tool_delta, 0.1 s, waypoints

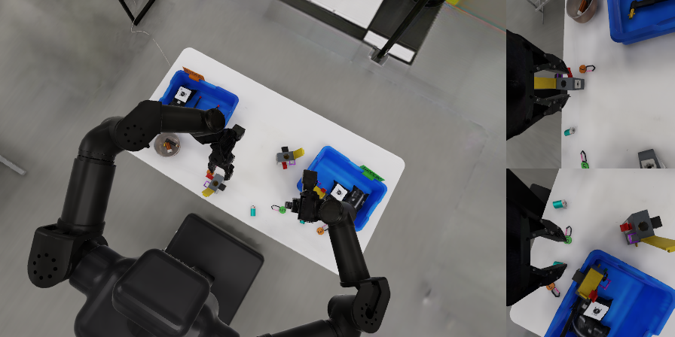R 176 1067 28, 1 100 1, 99 -1 -15, 58. L -143 1049 163, -18 94 -29, 87 2 -50, 53. Camera 1152, 0 98 17, 100 0 0

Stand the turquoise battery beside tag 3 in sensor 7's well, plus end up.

R486518513500498513486 L501500500500500500499
